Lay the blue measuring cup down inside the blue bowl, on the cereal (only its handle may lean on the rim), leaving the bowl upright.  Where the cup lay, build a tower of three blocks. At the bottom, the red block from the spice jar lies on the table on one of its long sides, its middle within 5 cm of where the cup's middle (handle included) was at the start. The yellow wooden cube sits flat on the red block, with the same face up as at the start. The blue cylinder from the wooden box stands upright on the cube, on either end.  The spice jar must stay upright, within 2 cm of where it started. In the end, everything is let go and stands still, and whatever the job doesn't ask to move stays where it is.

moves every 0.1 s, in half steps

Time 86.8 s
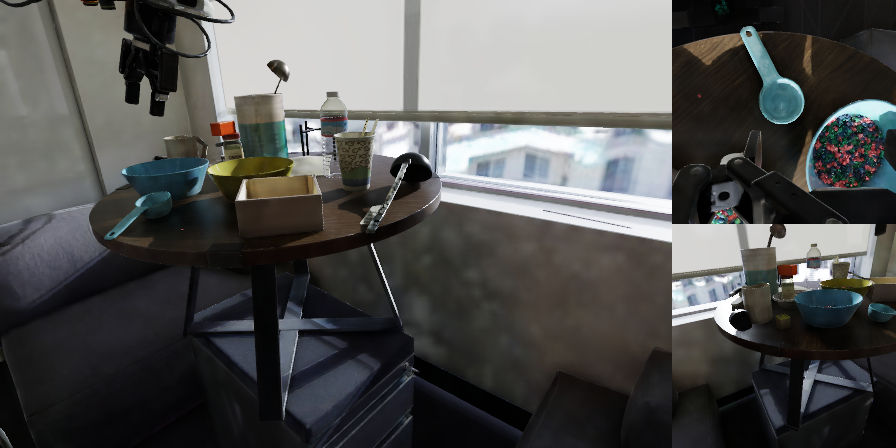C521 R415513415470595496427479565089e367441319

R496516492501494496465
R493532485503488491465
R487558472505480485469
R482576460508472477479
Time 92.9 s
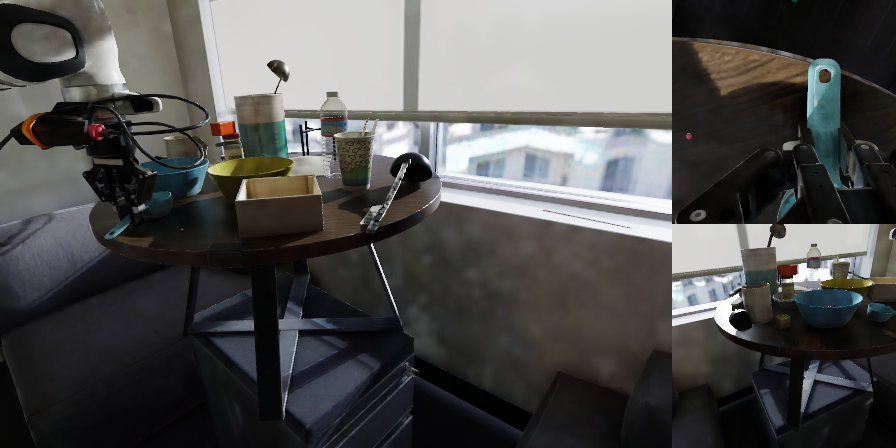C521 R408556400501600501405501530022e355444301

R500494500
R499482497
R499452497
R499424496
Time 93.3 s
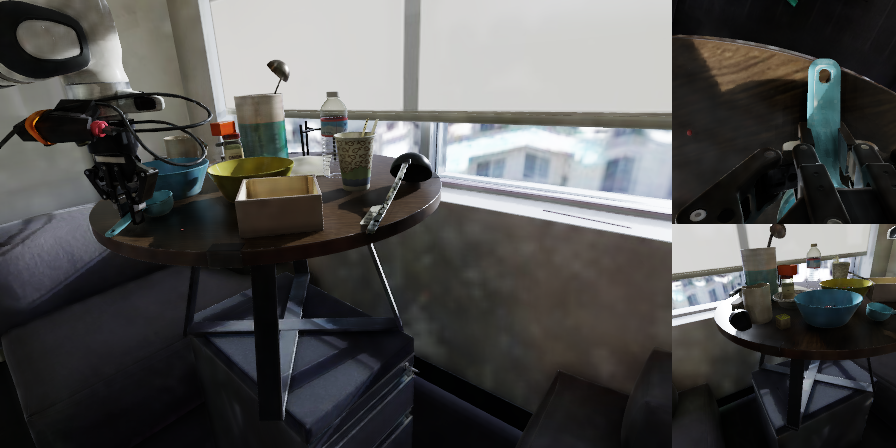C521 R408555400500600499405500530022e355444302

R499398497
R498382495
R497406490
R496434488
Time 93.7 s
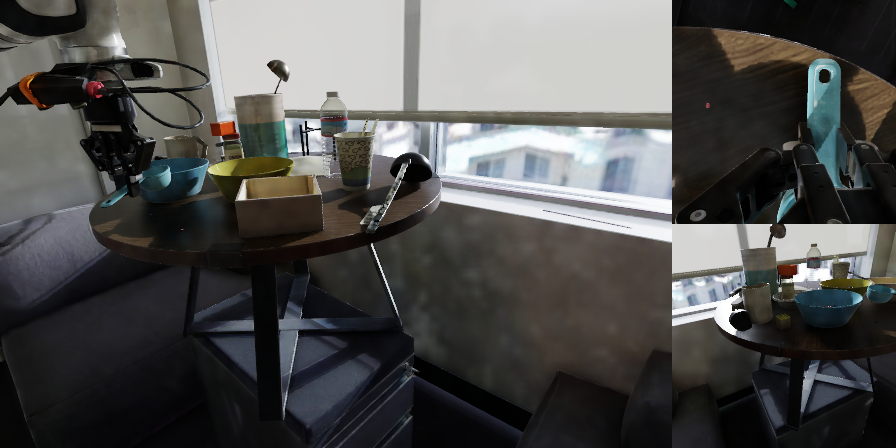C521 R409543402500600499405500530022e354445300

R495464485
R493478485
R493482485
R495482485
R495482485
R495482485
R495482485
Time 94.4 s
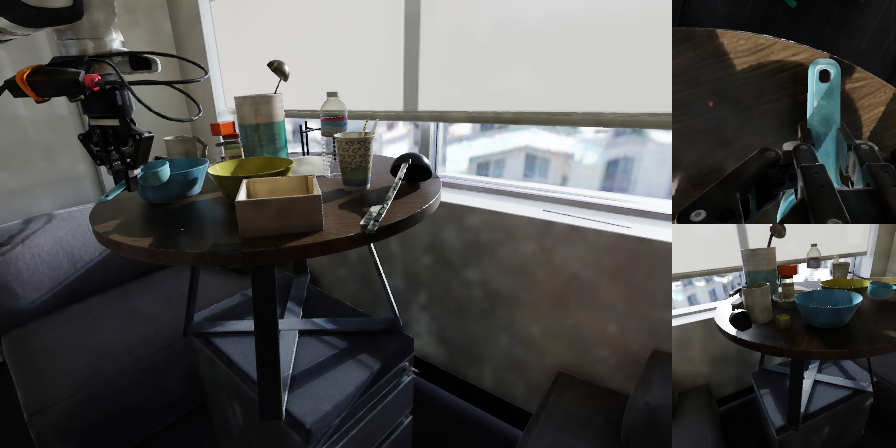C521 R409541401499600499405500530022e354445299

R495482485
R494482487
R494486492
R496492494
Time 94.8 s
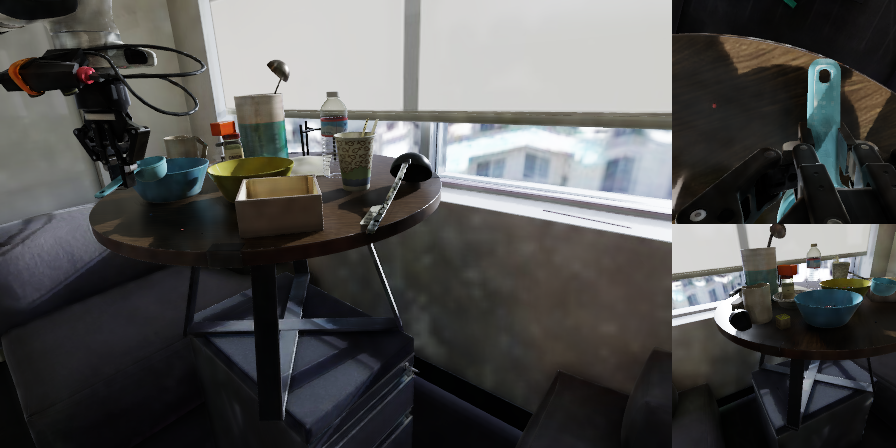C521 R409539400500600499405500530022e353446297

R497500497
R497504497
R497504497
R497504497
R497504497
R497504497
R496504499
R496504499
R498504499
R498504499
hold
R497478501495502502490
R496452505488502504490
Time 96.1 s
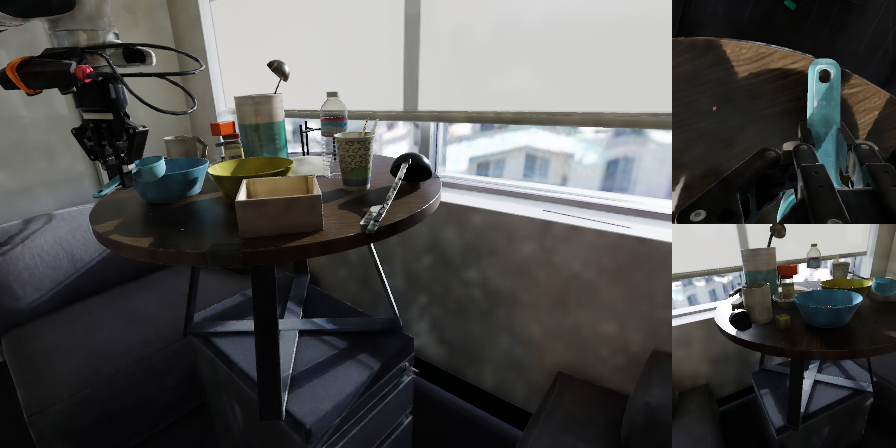C521 R408538399499600498405500530022e353446298

R494424536474502508490
R491406569463504510490
R490438600461504509490
R494478621461506509490
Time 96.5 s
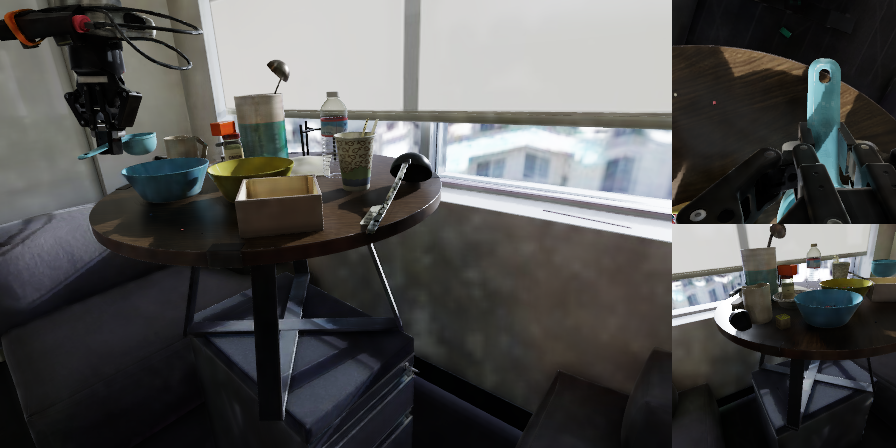C521 R405525404495599486405499530022e357443306

R497514628463506510490
R502526603470506506490
R503534601473506505490
R499534599476506502490
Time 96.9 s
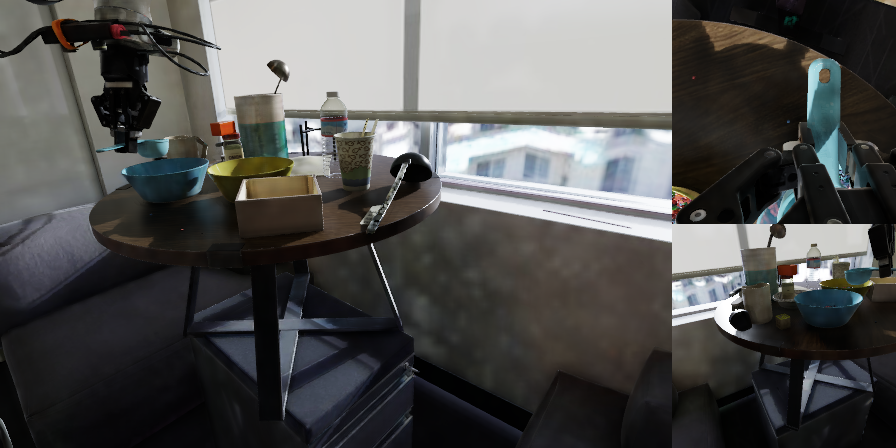C521 R404528417490596473405499531022e367442325

R492534606478506503490
R493528587483504500490
R493534585482504502490
R496536577480504502490
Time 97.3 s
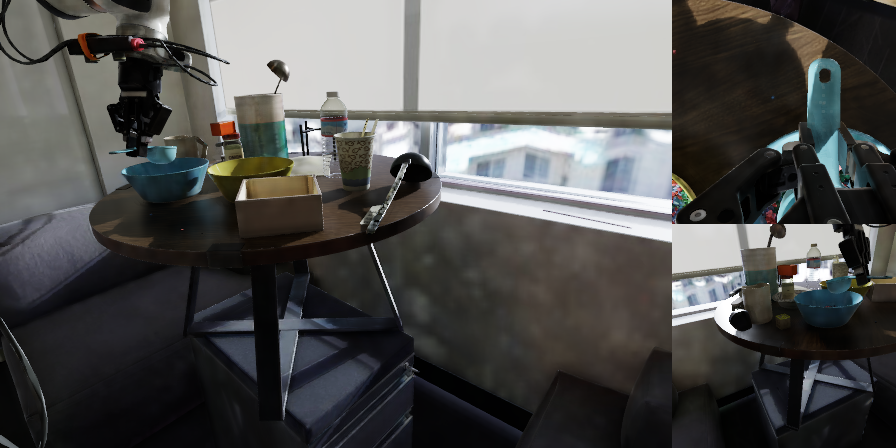C521 R402532427488593466405499531022e374444339

R496536573480506503490
R497532563482506502490
R499538551487504500490
R501538539490504499490
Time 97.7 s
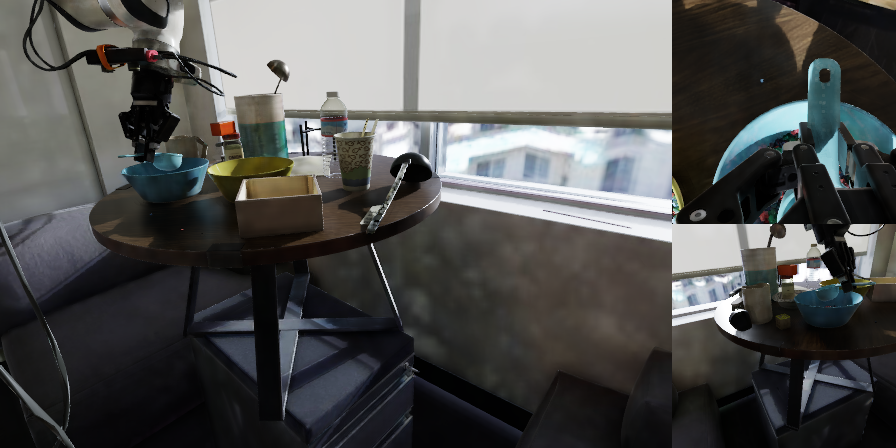C521 R402536434486590460405499532022e378448349

R501536528492504497490
R499532521492504497490
R498526518494504498490
R498526516495504496490
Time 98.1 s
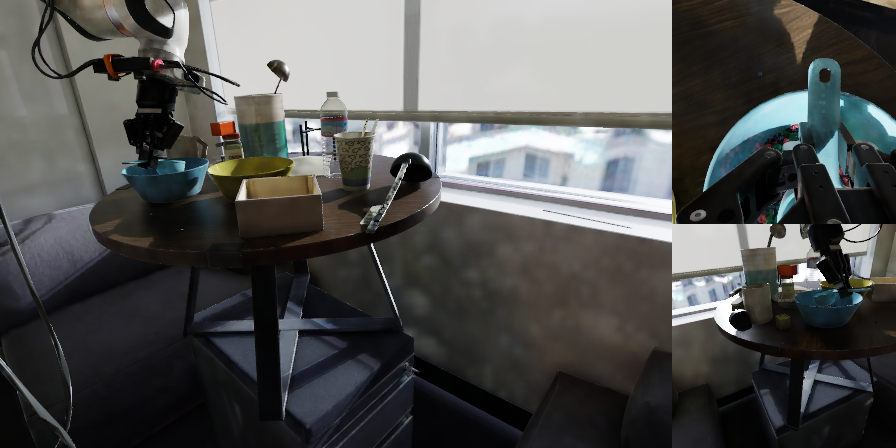C521 R402539435485590458405499532022e379449352

R498526516497504497490
R498530516
R498532516
R498528516
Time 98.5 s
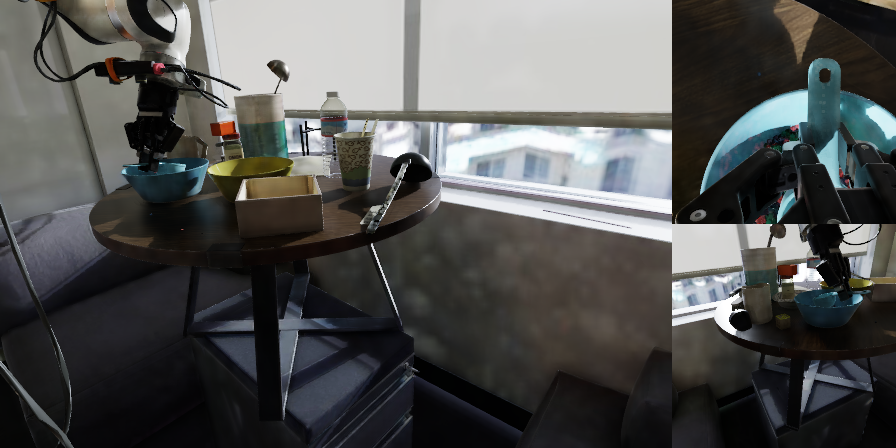C521 R402540435485589457405499532022e380450353

R498526516
R500522517
R500520517499504496490
R500520517499504496490
R500520517499504496490
R500520517499504496490
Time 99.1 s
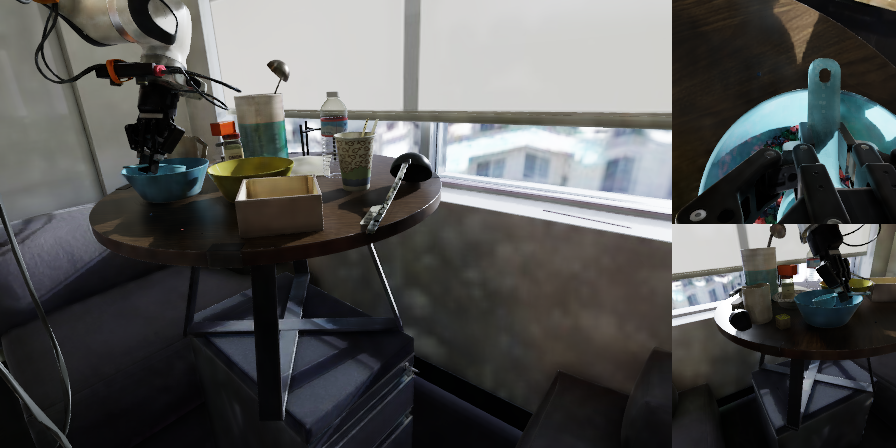C521 R402541435485589456405499532022e380450354

R500520519499504496490
R500518517
R499512515
R500506511
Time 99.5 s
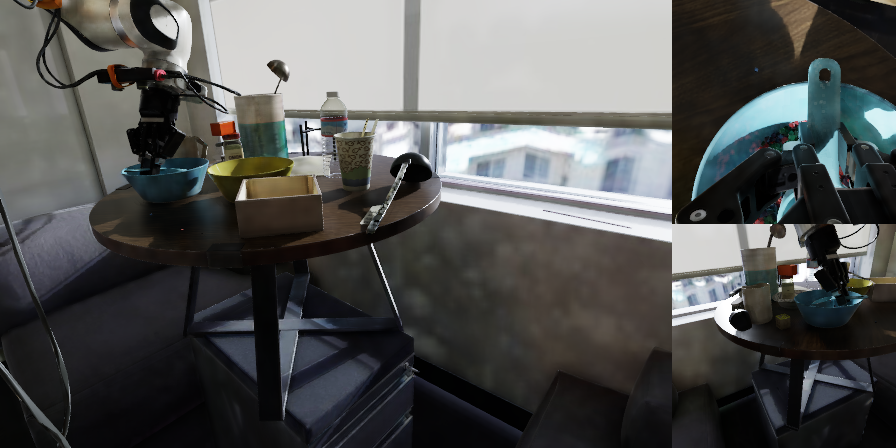C521 R401543435485589456406500533022e381451355

R500502511
R501502509
R501502509
R501504509
R501504509
R501504509
R501504509
R501504509
R500504506
R501502504
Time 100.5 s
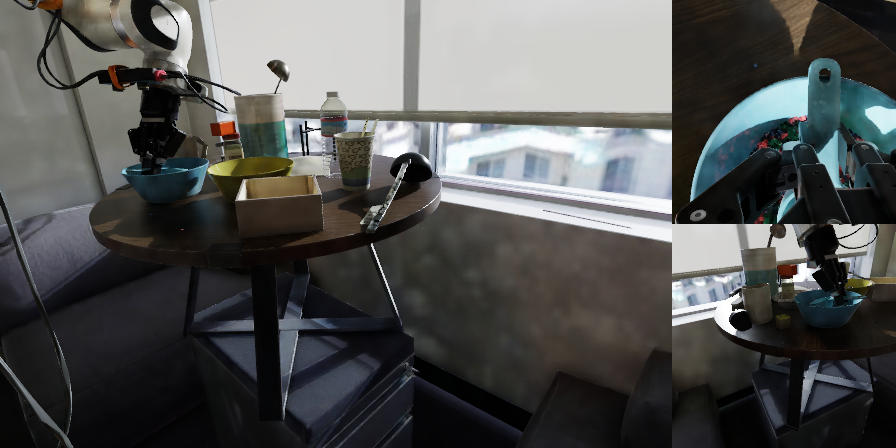C521 R402543436485589456406501533022e381451355

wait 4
R500502500
hold
R500504500500500500523
R500502500500500500523
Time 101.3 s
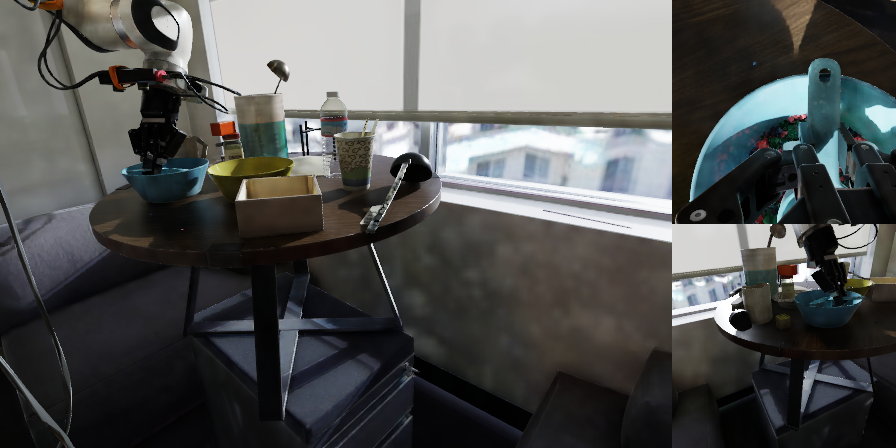C521 R402544437485589456406501533026e381451356

R500502500500500500523
R500502500501500498515
hold
hold
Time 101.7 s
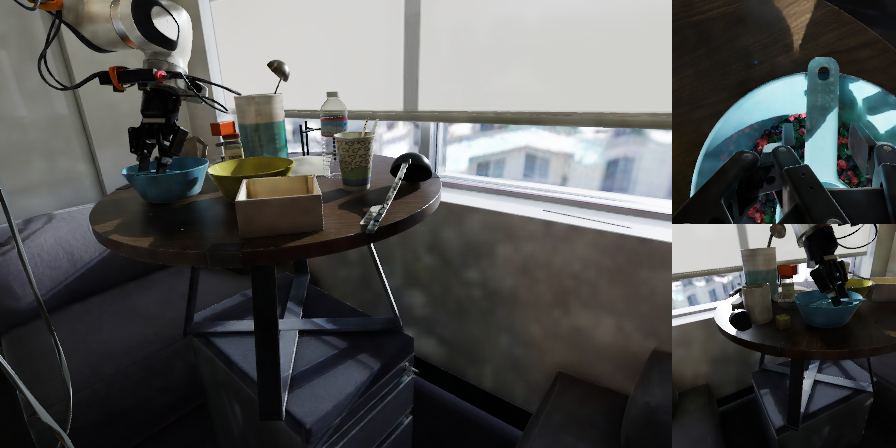C521 R402544437486589457406501534045e381451356

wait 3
R499502497
R499502497
R499502496
R502480501
R505458504
R520432533509500499515
R534410554516500497515
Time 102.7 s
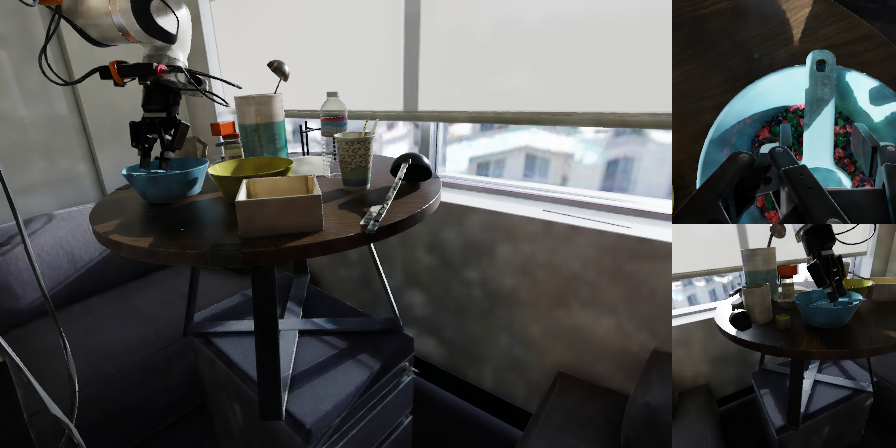C521 R403540440487591460406502534054e381451356

R544410568518502496511
R549422572518502496500
R551440571517500495500
R553454574514500496500
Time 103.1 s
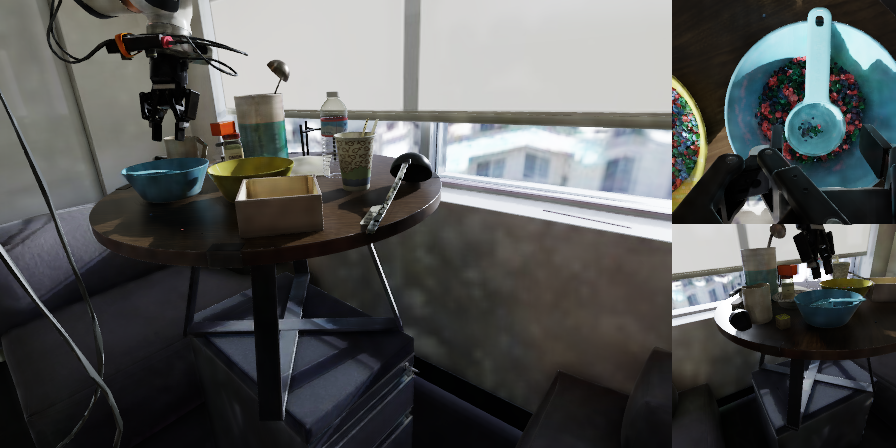C521 R408529450491595470406502535060e381452356

R554460576514500496500
R552462580516500497500
R554460583516500497500
R555458585518500498500
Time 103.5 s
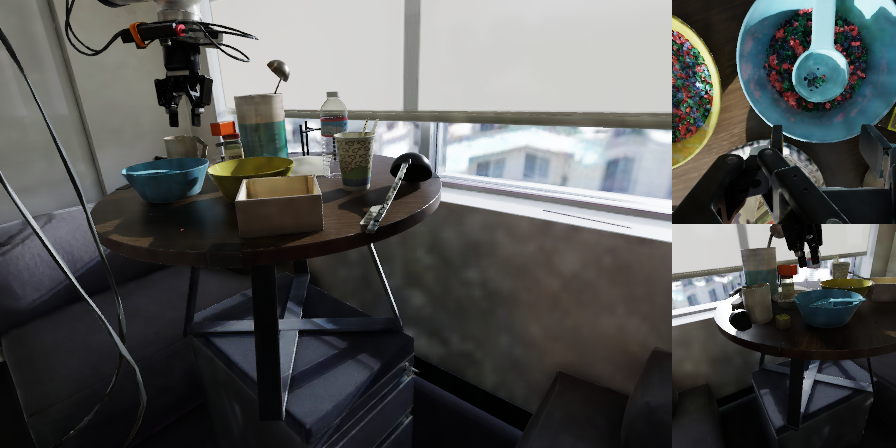C521 R415523460494597478407502536060e384455361

R555458585518500498500
R554462581516498497500
R551468573514498496500
R544476562510496497500
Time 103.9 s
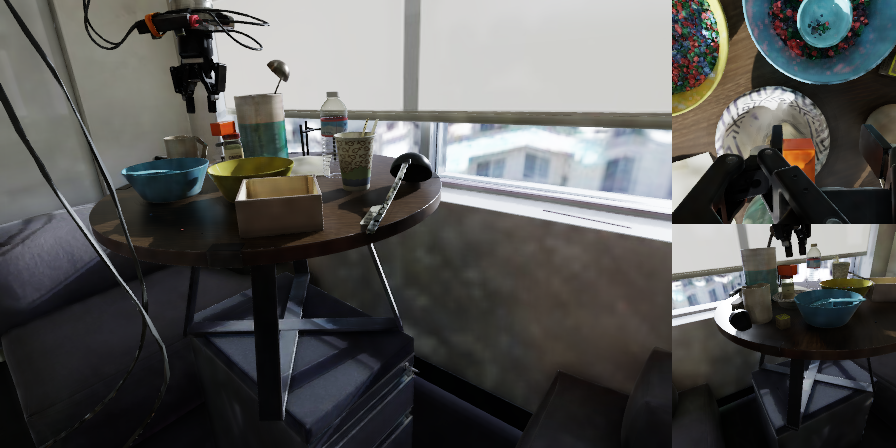C521 R422517473496599489408501538060e387460368

R535480551507496498500
R528486542506496500500
R523490531506496500500
R521492524504496499500
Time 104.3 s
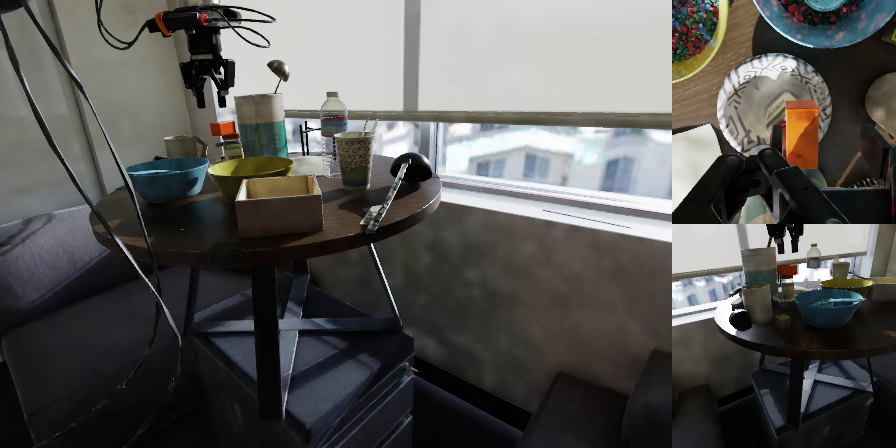C521 R426515480497600494408500539060e389465372

R519494519505496498500
R519494519505494498500
R517496517505494498500
R516502514507494498500
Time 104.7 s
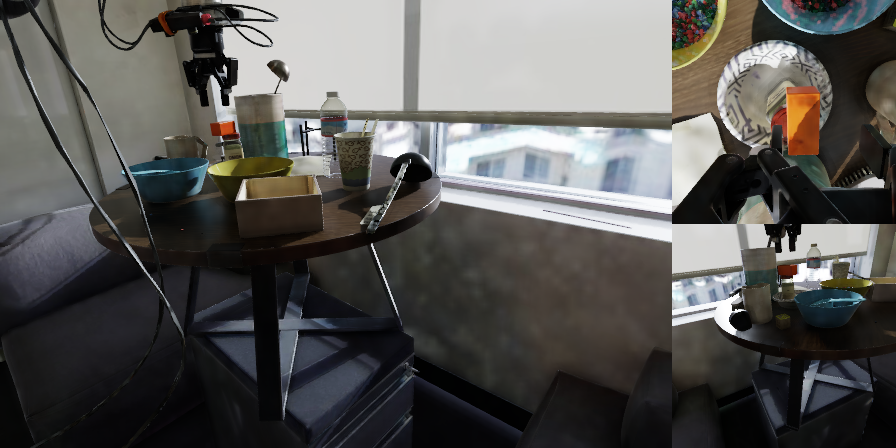C521 R427514482498600497408500539060e389466373

R515508512510496497500
R513508507507496498500
R508508494
R507504487
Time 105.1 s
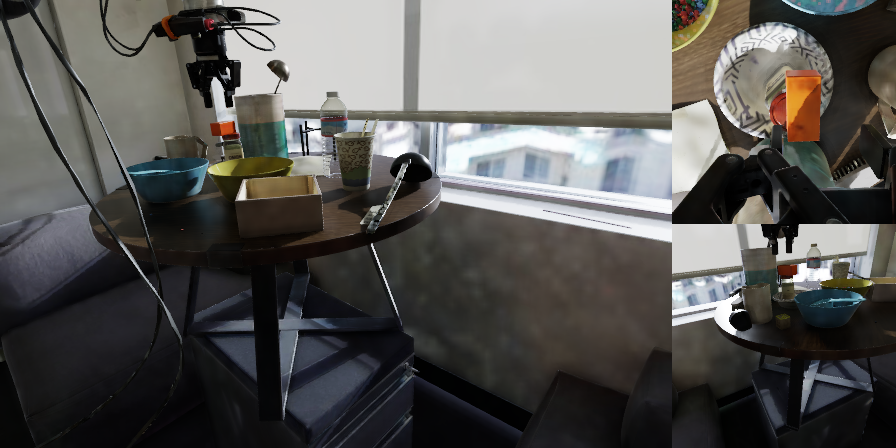C521 R428516485500600500408500539060e390466373

R505498485
R505498485
R503496484
R503496484
R503496484
R503496484
R503496484
R503498484
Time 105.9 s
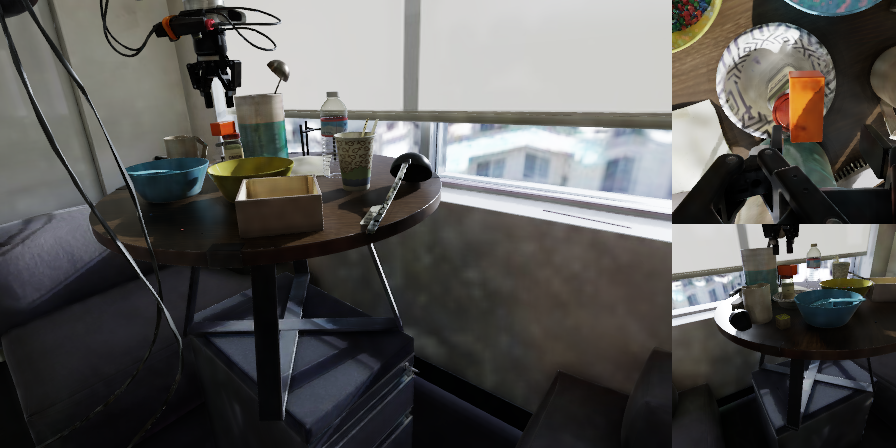C521 R429516485500600500408500539060e389465373

R500498487
R498500493
R497500497
R496502499
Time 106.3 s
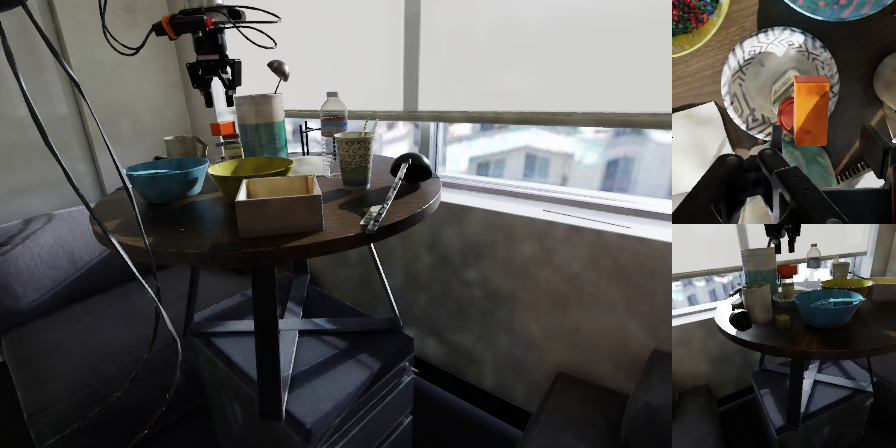C521 R429515483501600500407501538060e389464372

hold
hold
hold
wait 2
R498518499
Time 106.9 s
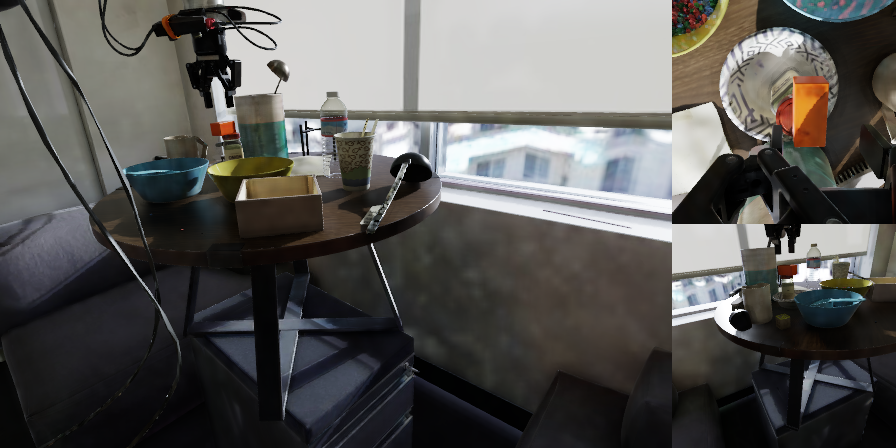C521 R429516483500600500407500537060e389464371

R501538498500498500500
R502554494
R501562492
R501552492
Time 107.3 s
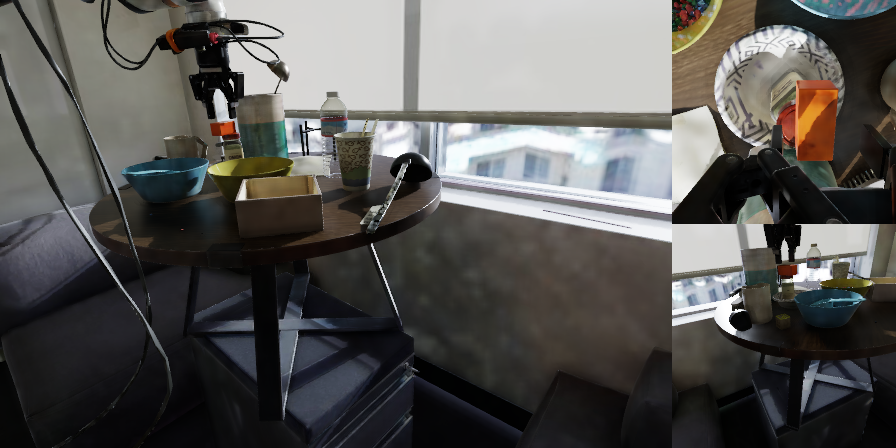C521 R429523483500600500407500537060e389463370

R498540493
R498526495
R497514497
R497508497
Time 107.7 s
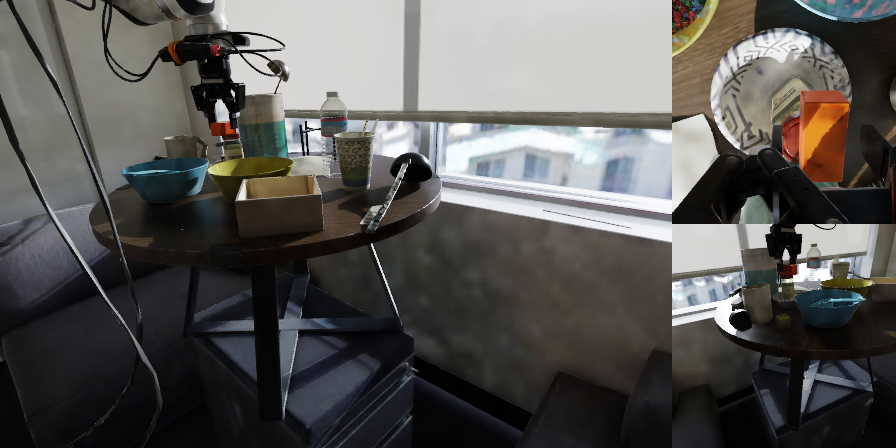C521 R429528483500600500407500537060e389462369

R496504499
hold
hold
R497498501500498500460
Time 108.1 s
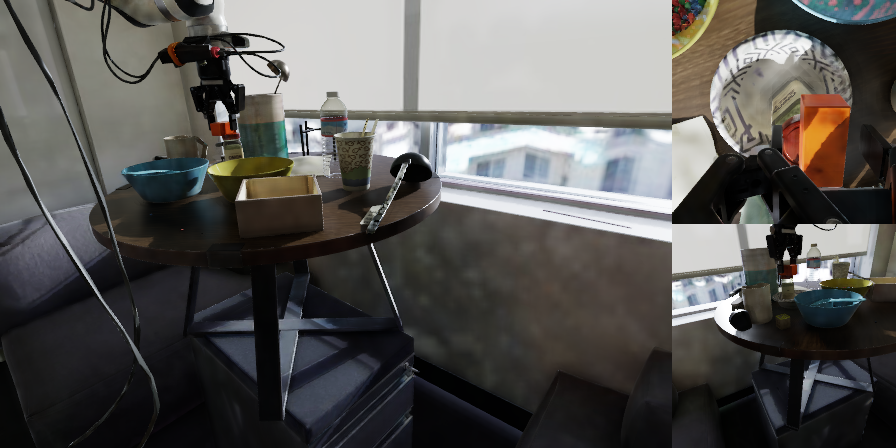C521 R429529482500600500407500537058e389462369

R499498502500498500460
R499498502500498500460
R499498502500500500460
R499498502500500500465
